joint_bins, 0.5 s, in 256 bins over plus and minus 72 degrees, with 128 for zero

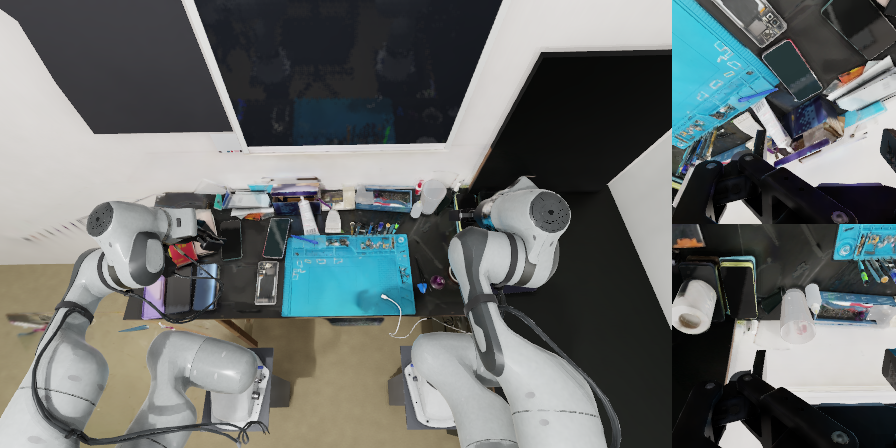R joints -4 -63 -6 -161 -2 125 -7, 346 -361 389, 46 1 -89, 0 100 1, 88. L joints -13 -61 31 -164 9 126 46, 342 339 316, 34 -30 -89, 65 76 0, 87. Camera -93 -15 1203, 46 1 -89, -1 -100 -2

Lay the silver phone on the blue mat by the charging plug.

128 128 128 128 128 128 128 255 92 149 163 135 138 123 193 255
